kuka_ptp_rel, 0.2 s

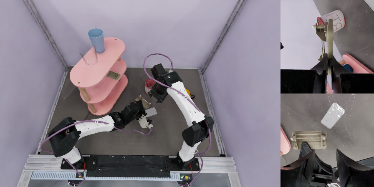R joints 27 102 108 -79 8 62, 329 -136 218, 31 1 -95, -57 -80 -19, 41. L joints -56 96 58 8 -12 93, 329 -54 154, 64 -58 -50, -26 45 -85, 3. Camera -108 -36 973, 53 -1 -85, 1 -100 2

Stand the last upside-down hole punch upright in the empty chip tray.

R: PTP_REL {A1 -0.04, A2 -0.11, A3 -0.21, A4 -0.01, A5 0.02, A6 0.08}
R: GRIP(40.3)
L: PTP_REL {A1 -0.06, A2 0.01, A3 -0.05, A4 0.11, A5 -0.14, A6 0.14}
L: GRIP(0.4)
